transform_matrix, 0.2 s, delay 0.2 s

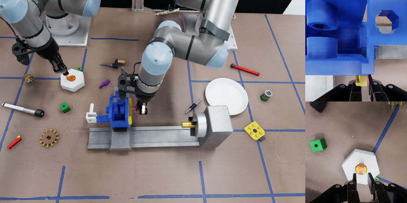R 340 -283 97, -4 15 -99, -92 -39 -3, 25. L 483 11 63, -4 -17 -99, -100 -4 5, 13. Camera 869 17 792, -49 6 -87, 2 100 5
right matrix: 0.392 -0.919 -0.035 0.340 -0.907 -0.393 0.155 -0.283 -0.156 -0.029 -0.987 0.097; gripper: 0.025
left matrix: 0.043 -0.998 -0.040 0.483 -0.986 -0.035 -0.166 0.011 0.164 0.047 -0.985 0.063; gripper: 0.013

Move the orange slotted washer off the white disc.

right matrix: 0.373 -0.927 -0.033 0.340 -0.913 -0.373 0.167 -0.290 -0.167 -0.032 -0.985 0.098; gripper: 0.026
left matrix: 0.043 -0.998 -0.040 0.483 -0.986 -0.035 -0.166 0.011 0.164 0.046 -0.985 0.063; gripper: 0.000
